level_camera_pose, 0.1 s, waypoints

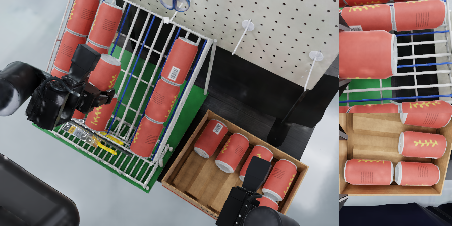R 205 958 141, 34 93 10, 83 -25 -49, 77. L -180 826 442, 28 74 61, 86 9 -50, 64. Camera 1111, 0 91 41, 100 0 0
R551740285534593510583475451077 L455707361528574561586509450064

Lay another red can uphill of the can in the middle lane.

R555748283537592507581471448078 L456711366523577559589508456023
